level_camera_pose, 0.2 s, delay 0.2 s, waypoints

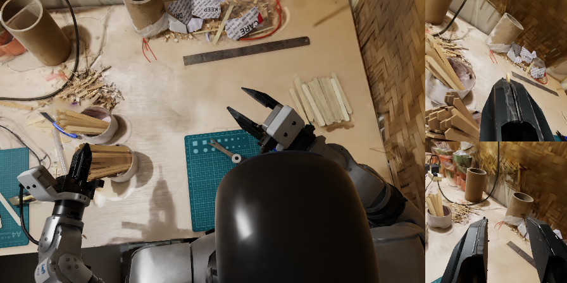R 36 519 222, -79 2 62, 59 -25 76, 34. L -250 606 166, 7 17 98, 81 -59 4, 1. Camera 759, -2 96 28, 100 2 0
R509630305421502562559475576034 L437652291507517598581441504001

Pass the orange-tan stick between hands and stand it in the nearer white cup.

R509630305421503562559475577035 L434653289502519598581443509000
